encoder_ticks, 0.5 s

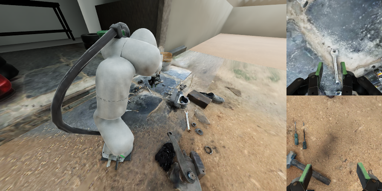R joints -9 -58 -30 -150 -12 121 -27, 302 -493 403, 46 0 -89, 2 -100 0, 90. L joints 43 18 21 -113 -7 130 143, 267 806 170, -2 2 -100, -96 -29 1, 41. Camera 151 81 714, 0 73 -69, 100 0 0
1942,1392,1710,338,1908,3419,1744,90,2539,2249,2289,759,1973,3531,3674,41

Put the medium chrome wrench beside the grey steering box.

1942,1392,1710,338,1908,3419,1744,91,2619,2354,2280,866,1911,3511,3763,41
